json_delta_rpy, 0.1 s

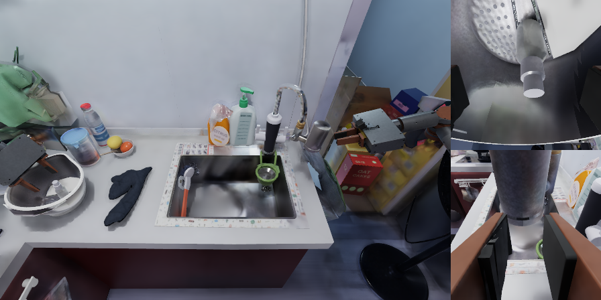R 671 -365 445, 4 94 -34, 100 -4 0, 20. L 603 626 323, -7 -41 -91, 99 -17 0, 72. Base. Camera 151 -2 905, 71 1 -70, 0 -100 -1

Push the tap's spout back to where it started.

{"left": {"position": {"x": 0.6, "y": 3.9, "z": 18.9}, "rotation": {"roll": 0.0, "pitch": 0.0, "yaw": 0.4}}}
